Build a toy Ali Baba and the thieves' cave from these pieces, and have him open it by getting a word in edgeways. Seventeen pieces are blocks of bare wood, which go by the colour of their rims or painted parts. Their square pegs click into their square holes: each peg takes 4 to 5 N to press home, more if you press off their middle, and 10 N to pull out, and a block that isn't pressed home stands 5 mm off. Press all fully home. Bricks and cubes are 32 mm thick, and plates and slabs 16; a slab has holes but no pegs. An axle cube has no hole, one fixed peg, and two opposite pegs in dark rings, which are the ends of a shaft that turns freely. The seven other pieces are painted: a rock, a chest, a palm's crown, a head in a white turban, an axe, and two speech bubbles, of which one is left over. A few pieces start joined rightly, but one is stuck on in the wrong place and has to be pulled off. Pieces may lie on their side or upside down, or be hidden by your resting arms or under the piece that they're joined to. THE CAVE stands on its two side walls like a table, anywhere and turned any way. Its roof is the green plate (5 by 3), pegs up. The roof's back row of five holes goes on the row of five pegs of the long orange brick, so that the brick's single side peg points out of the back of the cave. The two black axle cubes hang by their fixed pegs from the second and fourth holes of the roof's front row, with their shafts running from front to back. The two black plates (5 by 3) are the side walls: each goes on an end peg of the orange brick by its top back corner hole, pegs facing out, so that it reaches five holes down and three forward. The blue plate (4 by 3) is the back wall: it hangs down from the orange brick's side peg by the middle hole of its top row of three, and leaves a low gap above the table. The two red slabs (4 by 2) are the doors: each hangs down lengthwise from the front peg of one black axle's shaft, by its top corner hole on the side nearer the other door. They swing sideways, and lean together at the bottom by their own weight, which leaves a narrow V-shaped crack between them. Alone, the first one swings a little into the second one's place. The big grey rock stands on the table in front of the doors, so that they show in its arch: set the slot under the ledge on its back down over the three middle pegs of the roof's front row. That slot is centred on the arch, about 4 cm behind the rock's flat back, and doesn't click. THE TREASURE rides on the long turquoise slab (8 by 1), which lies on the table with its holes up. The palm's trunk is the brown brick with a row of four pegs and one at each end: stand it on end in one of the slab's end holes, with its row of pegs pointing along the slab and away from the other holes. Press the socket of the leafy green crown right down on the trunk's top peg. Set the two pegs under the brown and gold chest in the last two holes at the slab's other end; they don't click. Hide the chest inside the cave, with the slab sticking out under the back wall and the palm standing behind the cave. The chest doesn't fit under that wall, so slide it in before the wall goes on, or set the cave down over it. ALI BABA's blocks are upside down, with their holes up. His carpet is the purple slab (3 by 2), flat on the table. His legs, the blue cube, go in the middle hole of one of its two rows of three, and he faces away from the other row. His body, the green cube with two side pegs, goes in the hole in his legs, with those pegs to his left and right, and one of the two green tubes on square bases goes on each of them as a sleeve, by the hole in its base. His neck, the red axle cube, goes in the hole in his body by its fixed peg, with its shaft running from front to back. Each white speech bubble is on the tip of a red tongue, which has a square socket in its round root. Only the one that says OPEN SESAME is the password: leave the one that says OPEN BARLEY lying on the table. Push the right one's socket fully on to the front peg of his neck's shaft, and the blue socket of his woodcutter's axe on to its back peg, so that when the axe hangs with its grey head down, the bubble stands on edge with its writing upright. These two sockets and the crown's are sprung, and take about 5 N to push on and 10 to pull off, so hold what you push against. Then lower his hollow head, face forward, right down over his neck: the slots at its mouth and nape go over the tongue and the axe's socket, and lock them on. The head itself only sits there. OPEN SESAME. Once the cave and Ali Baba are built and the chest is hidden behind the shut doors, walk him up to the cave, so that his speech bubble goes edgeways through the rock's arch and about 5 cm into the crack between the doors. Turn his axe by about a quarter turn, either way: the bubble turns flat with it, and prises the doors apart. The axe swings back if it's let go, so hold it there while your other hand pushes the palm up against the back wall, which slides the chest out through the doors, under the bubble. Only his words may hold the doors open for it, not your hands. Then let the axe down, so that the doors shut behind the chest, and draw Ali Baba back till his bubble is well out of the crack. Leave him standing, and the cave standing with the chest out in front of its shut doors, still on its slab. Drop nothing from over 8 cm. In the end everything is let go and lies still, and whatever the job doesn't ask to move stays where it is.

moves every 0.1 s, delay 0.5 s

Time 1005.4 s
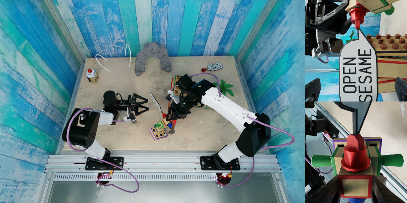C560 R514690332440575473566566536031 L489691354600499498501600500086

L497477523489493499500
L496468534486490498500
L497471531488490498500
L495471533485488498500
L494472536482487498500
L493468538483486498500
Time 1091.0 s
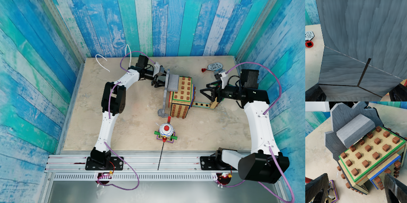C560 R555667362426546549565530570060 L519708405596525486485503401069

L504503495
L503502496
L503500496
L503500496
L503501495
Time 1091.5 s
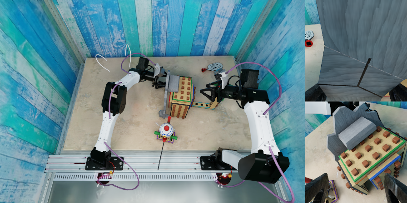C560 R555667362426546549565530570060 L520710405596524486485503401069

L503501495
L503501495
L503501495
L503501495
L503501495
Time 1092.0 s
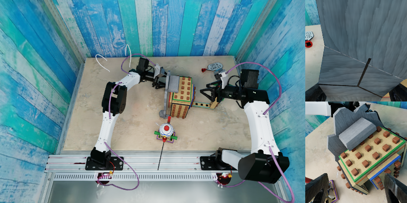C560 R555667362426546549565530570060 L520710405596523486485504401069

L503501496
L502500497
L501499499
hold
hold
L500499499
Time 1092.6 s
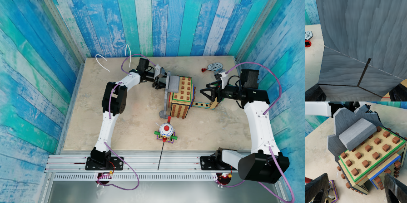C560 R555667362426546549565530570060 L521711405596522486485502401069

L501499498
L501499498
L502498499500501500490
L502498500
L501498500
L501500501
L501502501
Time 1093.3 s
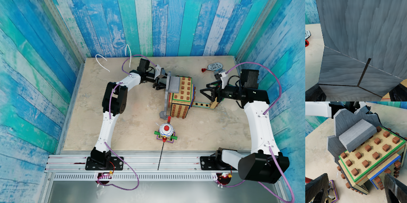C560 R555667362426546549565530570060 L521711404596522485484501401069

L501503501
L501505501
L501506501
L501508501
L501509501
L501509501
L501509501
L500509500
L500508500
L500509500
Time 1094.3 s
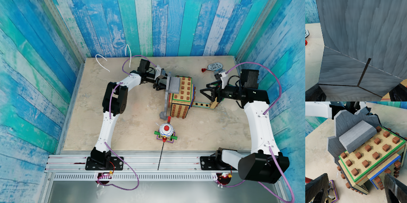C560 R555667362426546549565530570060 L521712404596522484484500401069

L500509500
L500509500
L500509500
L500509500
L500509500
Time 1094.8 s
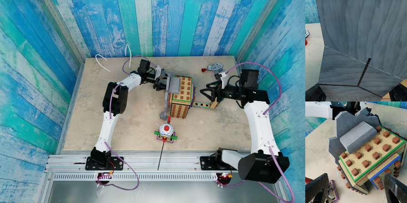C560 R555667362426546549565530570060 L522713404596522484484501401069

L500509500
L500508500
L499507501
L499504501
L499504501
L499504501
L499504501
L499504501
L499504501
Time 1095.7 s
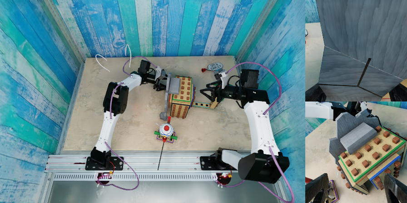C560 R555667362426546549565530570060 L522714403596521484483500401069

L499504501
L499504501
L500500500500500500490
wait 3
L500500500500500500514
L500500500500500500505
hold
hold
L500502502
L500502502
L500502502
L500502502
L500502502
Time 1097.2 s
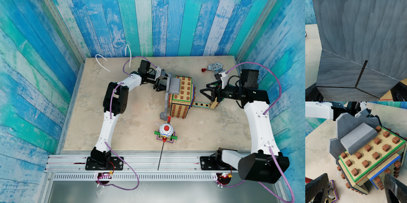C560 R555667362426546549565530570060 L522713403596520482482500402074

L500502502
L500502502
L500502502
L500502502
L500502502
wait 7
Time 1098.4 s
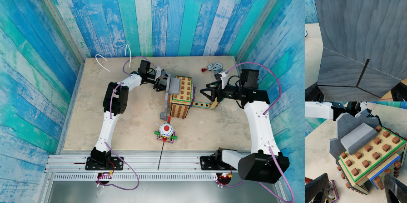C560 R555667362426546549565530570060 L522714403596521483483500401074

L491497501
L481495503
L472493504
L465489505
L462484498
L465482487499501499500
L470482469499502499500
L474476456500502499500
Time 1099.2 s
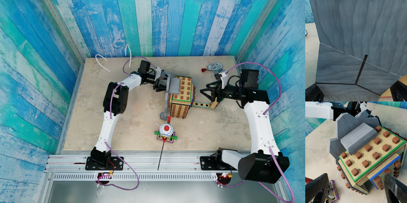C560 R555667362426546549565530570060 L521714403596522483483502402074

L479465461504502497500
L480460465507501496481
L477465466507500496481
L474472461505499497489
L482474474506499496500
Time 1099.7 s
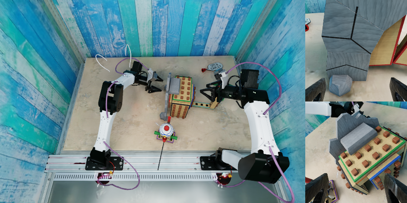C560 R555667362426546549565530570060 L508719401595526485485499401074

L484475475507499496500
L484477472507499496500
L480479463506498496500
L484478475506498496500
L485479475507498496500
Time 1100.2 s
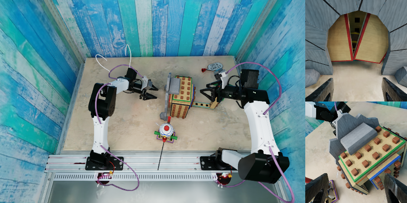C560 R555667362426546549565530570060 L500715385595527485485498401056

L485482472506498496500
L482486462504498496500
L487483474504499496500
L488484475504499495500
L488487471504498495500
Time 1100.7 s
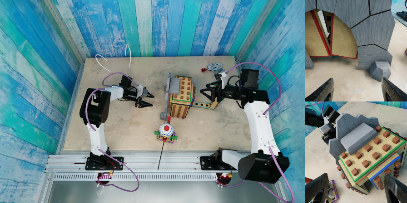C560 R555667362426546549565530570060 L495714372595527487487501401055

L486490459503498494500
L490486472503499494500
L493486475502499494500
L493488471501499493500
L491491459499499493500
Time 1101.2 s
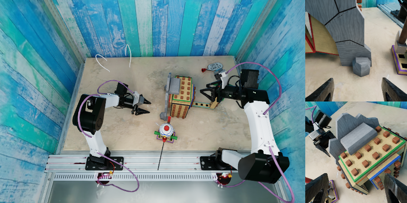C560 R555667362426546549565530570060 L489716359596527489489501401055

L495491457498500492500
L500490459499502491500
L503489466499503492500
L511488472499507493500
L517486478500509493500
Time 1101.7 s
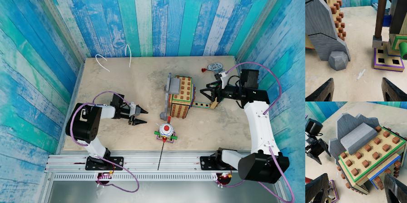C560 R555667362426546549565530570060 L486718346596527491491502400055

L519487479500509494500
L518489483499508495500
L516491489499507496500
L513493494499505497500
L511494496499504498500
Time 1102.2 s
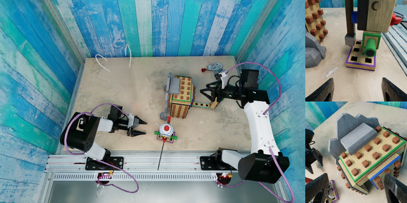C560 R555667362426546549565530570060 L487720331597523488488499401055

L509493499500503498500
L510493500500503499500
L510493502501503499500
L512492503502503499500
L510493504
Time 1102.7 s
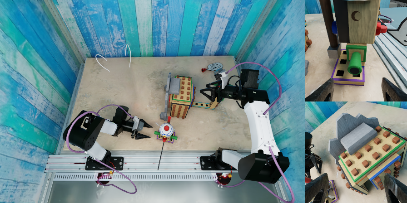C560 R555667362426546549565530570060 L493720326596521479479499402055

L507493504
L505493505
L504492505
L504492504
L503492504
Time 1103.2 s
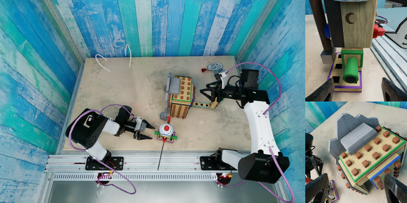C560 R555667362426546549565530570060 L495720325595521475475499403055

L503492504
L503492504
L503492504
L503492504
L503492504
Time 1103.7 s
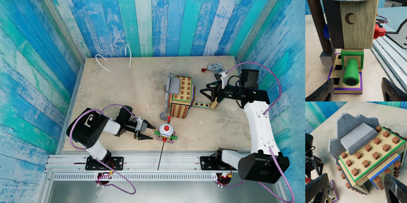C560 R555667362426546549565530570060 L496720325595521475475499403055

L503493503
L502493503
L502494503
L502493503
L502494503
L502494503
L502493503
L502493503
L502494503
L502494503
L502494503
L502494503
L502494503
L502494502
L501495501
L501496500
L501496500
L509498499501501499492
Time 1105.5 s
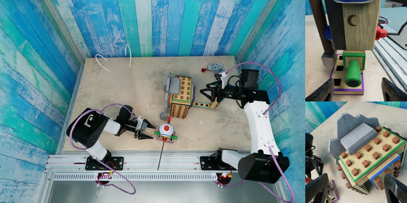C560 R555667362426546549565530570060 L496720326595521475475499403055

L517499498501501499492
L515500499
L515502501
L514501503
L514502501
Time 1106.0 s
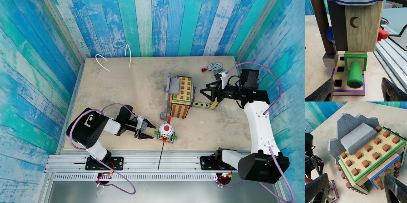C560 R555667362426546549565530570060 L497719326595520475475499403052

L512501501
L511501502
L510501502
L508501502
L508501502
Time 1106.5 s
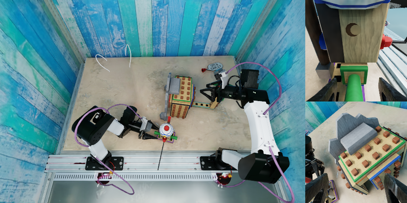C560 R555667362426546549565530570060 L503720324594520473472499404048

L509501502
L507501502
L504501503
L502500504
L501501503
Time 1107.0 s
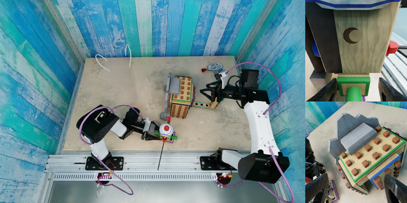C560 R555667362426546549565530570060 L506721323594520473473499404048

L501501503
L501501503
L501501503
L501501503
L501501503
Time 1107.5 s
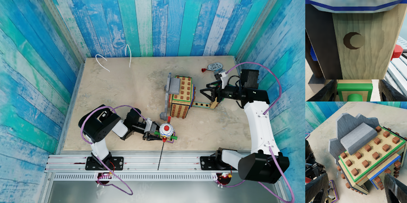C560 R555667362426546549565530570060 L508721323594520473473499404048

L501502502
L501501502
L501501502
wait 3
L502501501
L504502500
L506501499
L507501499
L507500499
L506501500
L506500500
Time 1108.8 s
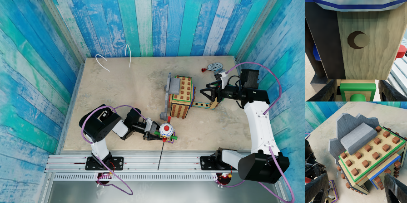C560 R555667362426546549565530570060 L508721323595520474474499403048

L506500500
L504500500
L502500501
hold
hold
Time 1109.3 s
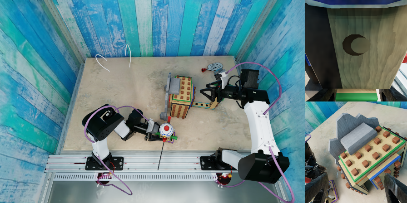C560 R555667362426546549565530570060 L511722323594520474473499404048

hold
L501500501501500500460
L501500501501500500460
L500500500501500499470
L500500500501500499470
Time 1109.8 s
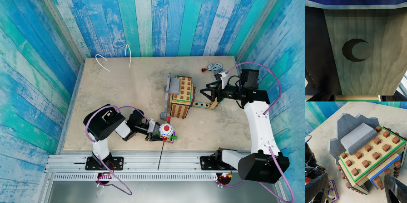C560 R555667362426546549565530570060 L512722322594520474474499404048

L500500500501500499470
hold
hold
hold
hold
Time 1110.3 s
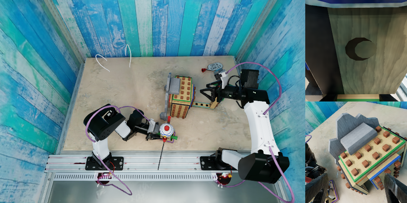C560 R555667362426546549565530570060 L512722323595520475474500403031

L500492499
L500484499
L499478499
L500471499
L500470499502502498490
L501472499502503497490
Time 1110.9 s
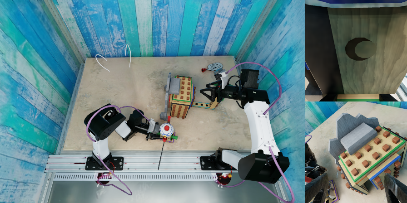C560 R555667362426546549565530570060 L512722323595520475474500403031

L502477499502503497490
L502480499503503496490
L502481499504503496490
L503480500505503495490
L503478501505503494490
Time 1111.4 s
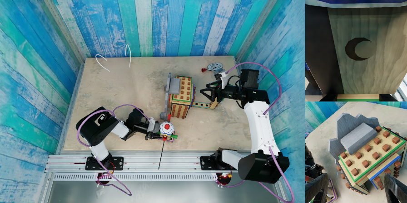C560 R555667362426546549565530570060 L511718323594523476476497403031

L504477501506503493490
L504477501506503493490
L504477501506503493490
L504477501506503493490
L504477501507503493490
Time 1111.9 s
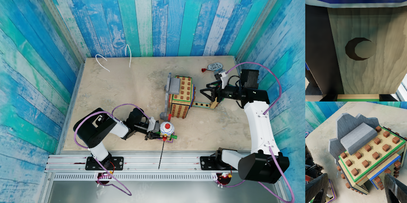C560 R555667362426546549565530570060 L511718322594525475476493403031

L504477501507503493490
L503479501506503494490
L502484499504503495490
L502485499504503495490
L502485499504503495490
L502485499504503495490
L502486499504503495490
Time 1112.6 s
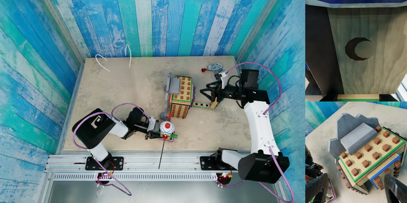C560 R555667362426546549565530570060 L511716323594523476476495403031

L502486499504503495490
L502485499504503495490
L502485499504503495490
L502485499504503495490
L502485499504503495490
L502486499504503495490
L501486499504503495490
L501489498503503496490
L500491498503503497490
L500492498502503497490
L500492497502503497490
L500493497502503497490
L500493497502502497490
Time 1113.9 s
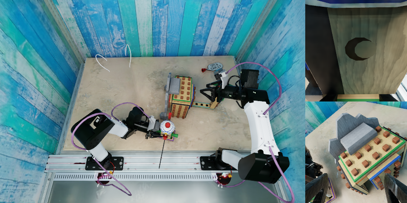C560 R555667362426546549565530570060 L512715323594523476476497403031

L500493497502502497490
L500493497502503497490
L500493497502503497490
L500493497502503497490
L500493497502502497490
L500493497502503497490
L500493497502502497490
L500494497502502497490
L500494498502502498490
L500494498502502498490
L500494498502502498490
L500495498501502498490
L500496498501502498490
L500497498
L500497498
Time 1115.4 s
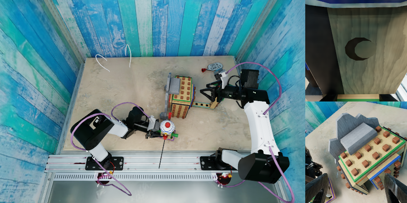C560 R555667362426546549565530570060 L512714323595522476476498403031

L500497498
L500497498
L500497498
L500497498
L500497499
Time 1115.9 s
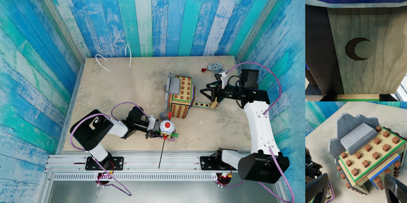C560 R555667362426546549565530570060 L512714323595522475475498403031

L500497499
L500497500
L500498500
L500498500
L500498501
L500498501
L490497503502497499490
L480496506502495499490
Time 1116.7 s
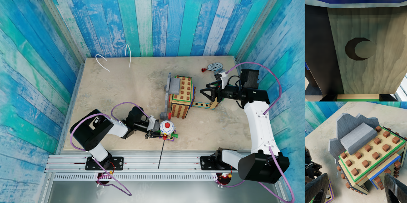C560 R555667362426546549565530570060 L512713323594521474474498403031

L467497509501491499490
L456503510499488501490
L462510506496490503490
L463511507495490504490
L462512510494489504490
L462514510493488504490
L463516512492487504490
L465517514491487504490
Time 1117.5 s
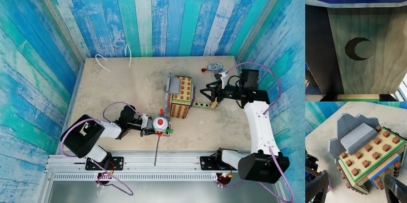C560 R555667362426546549565530570060 L503708327597517485484505401031

L471517512491488504490
L473516516491487503490
L474516519491486502490
L478516515491488502490
L478516521492486501490
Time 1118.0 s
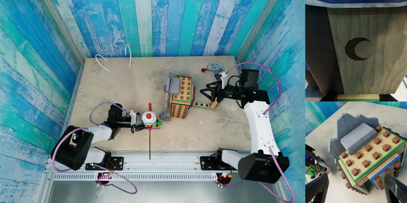C560 R555667362426546549565530570060 L490706335599517502501508400031

L479516526492484501490
L483515523492486501490
L482514529493482501490
L482512535494479500490
L479513544494475500490
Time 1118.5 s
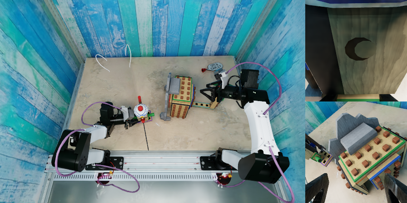C560 R555667362426546549565530570060 L481706345597517519518507402031

L477511549495472500490
L477508550496471500490
L476504552498471500490
L475501554499470500490
L474500554500469499490
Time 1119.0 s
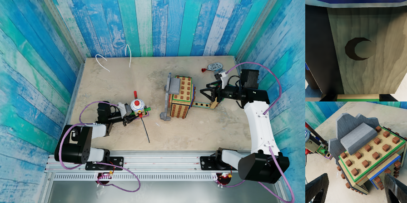C560 R555667362426546549565530570060 L476708353593518532532504405031

L473500552500469499490
L472500550500469499490
L474499546501470499490
L477499543502470499490
L479501537502471499490
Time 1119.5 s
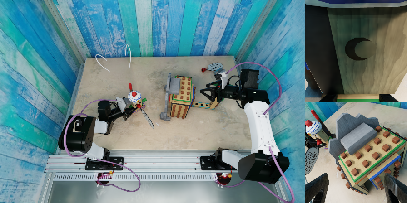C560 R555667362426546549565530570060 L470711369580520557558500418031

L480501535502471499490
L480500532503472498490
L481499530504472498490
L482499527505473498490
L483499524505473498490
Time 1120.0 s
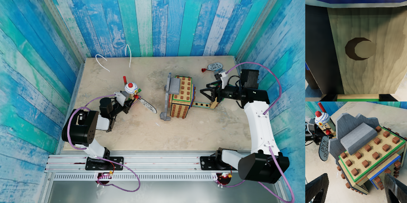C560 R555667362426546549565530570060 L465712380564522574576500435031

L484499522506474498490
L484497520506474497490
L483495518506477497490
L483494516506478497490
L483494515507479497490
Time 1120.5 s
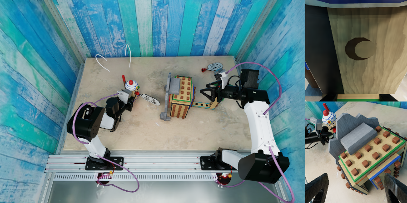C560 R555667362426546549565530570060 L464716386547525585588500452031

L485496514506479497490
L486497512506480497490
L485494511506483497490
L484492510506485497490
L483491509506487497490
